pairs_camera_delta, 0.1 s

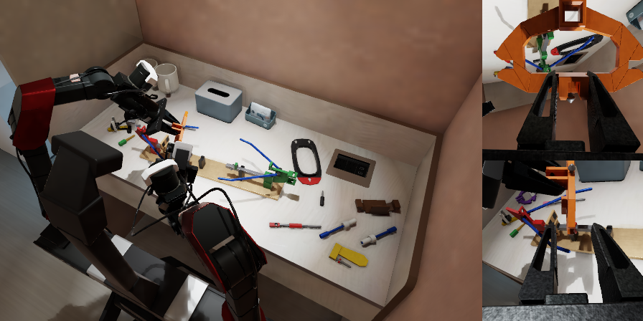R -166 -17 882, -7 -62 78, 94 21 25, 28. L -184 -92 953, 63 41 66, 11 -89 45, 22. Camera 854, 0 -67 -74

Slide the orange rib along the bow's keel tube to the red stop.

R: position x=+0 y=+0 z=+0 grip=+1 | L: position x=+0 y=+5 z=-10 rotation rx=-2.5 ry=-0.2 rz=-1.8 grip=-22
